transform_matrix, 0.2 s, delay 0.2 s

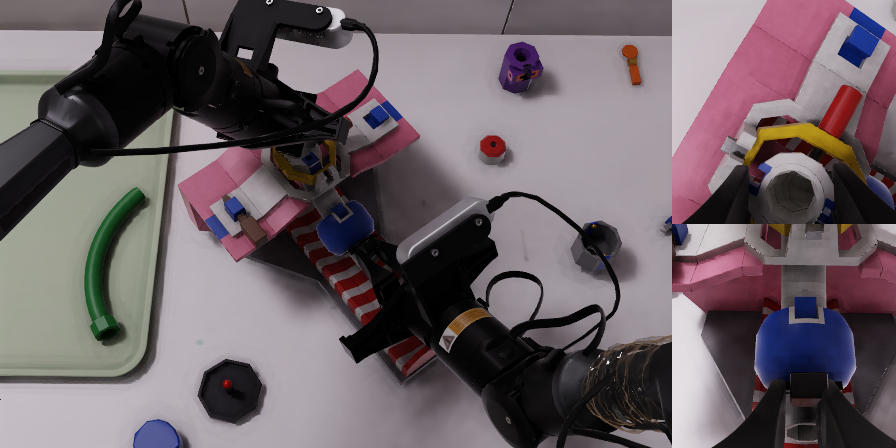R 302 -28 99, 71 54 -45, 62 -78 3, 13. L 400 52 167, 30 -34 -89, -36 -91 22, 34. Camera -28 -8 864, 43 2 -90, 2 -100 -1
right matrix: 0.332 0.621 0.710 0.302 0.301 -0.783 0.545 -0.028 0.894 0.033 -0.446 0.099; gripper: 0.013
left matrix: 0.885 -0.356 0.299 0.400 -0.250 -0.907 -0.338 0.052 0.392 0.225 -0.892 0.167; gripper: 0.034

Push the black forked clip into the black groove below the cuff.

right matrix: 0.348 0.626 0.698 0.302 0.309 -0.779 0.545 -0.029 0.885 0.026 -0.465 0.094; gripper: 0.000
left matrix: 0.886 -0.355 0.299 0.401 -0.249 -0.908 -0.338 0.052 0.391 0.225 -0.892 0.167; gripper: 0.023
